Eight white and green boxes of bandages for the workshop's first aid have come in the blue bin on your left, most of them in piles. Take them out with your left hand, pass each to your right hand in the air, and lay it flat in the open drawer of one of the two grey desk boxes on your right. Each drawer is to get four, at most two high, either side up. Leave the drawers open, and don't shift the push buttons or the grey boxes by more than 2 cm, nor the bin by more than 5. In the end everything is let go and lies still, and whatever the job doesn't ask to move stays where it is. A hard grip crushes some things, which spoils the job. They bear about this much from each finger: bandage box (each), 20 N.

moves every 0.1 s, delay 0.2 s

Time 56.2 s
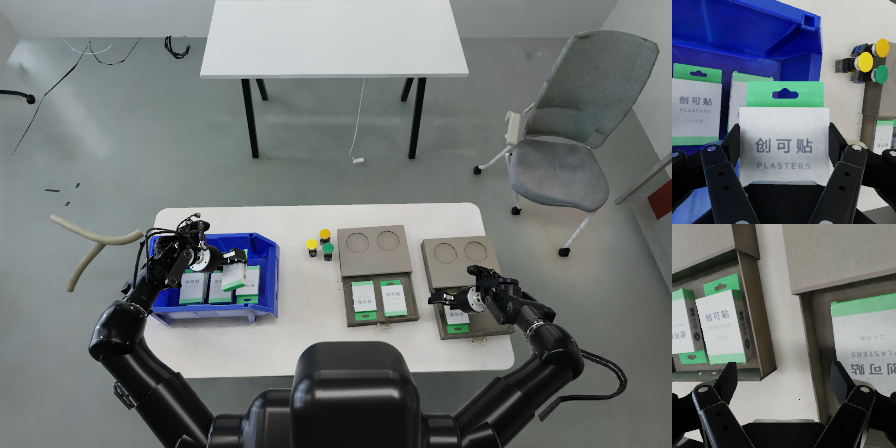C561 R583797348458589519411456508081e612696291 L430769368537589527590458516072e400686295

R476484496497503512500 L527490492497497489500
R476484497497503511500 L528493491497497489500
R476485496496503511500 L528494491497497489500
R477485496497503511500 L528497490497497489500
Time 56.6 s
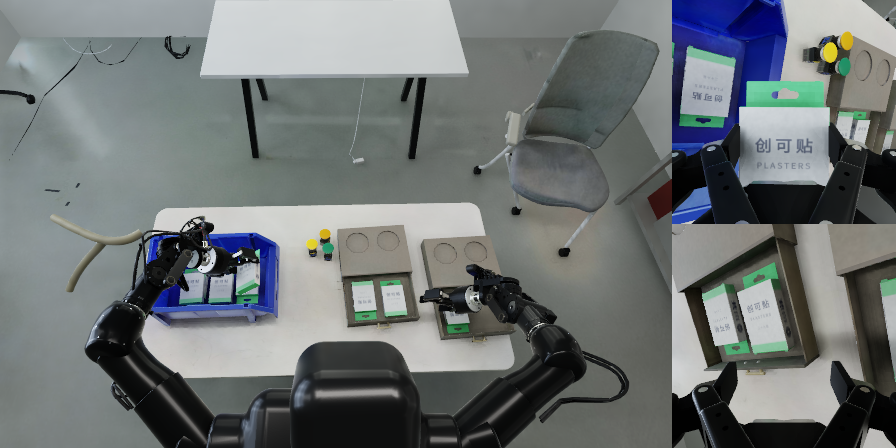C561 R574791346445582517420442516081e613696290 L442765365550583525581445522072e400684294

R477484496497503511500 L528498490497497489500
R477485494496503511500 L529498490497497489500
R476485495496503511500 L529498491497497489500
R476485495497503511500 L529499490497497489500
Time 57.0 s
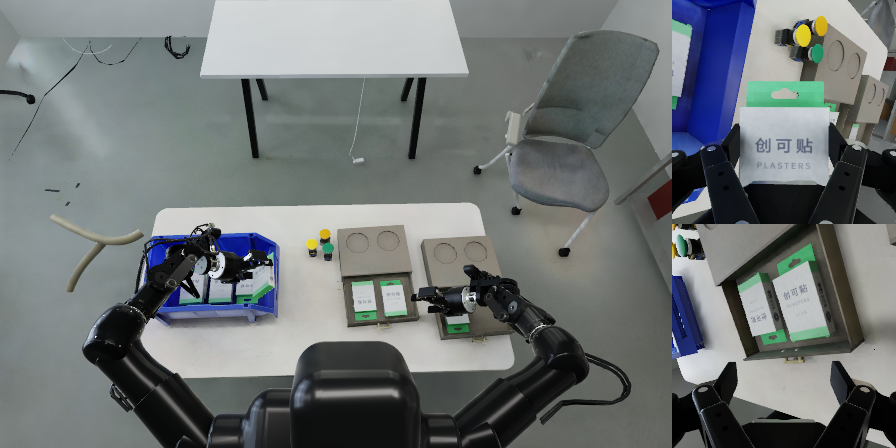C561 R564785344434573515430432522081e613695289 L453763362561576524570434528072e399685294

R477485495497503510500 L529499489496497489500
R477485495496503510500e499495501 L530499489496497489500
R477485495496503510500e499496502 L530499490497497489500
R476485495497503510500 L531499489497498489500
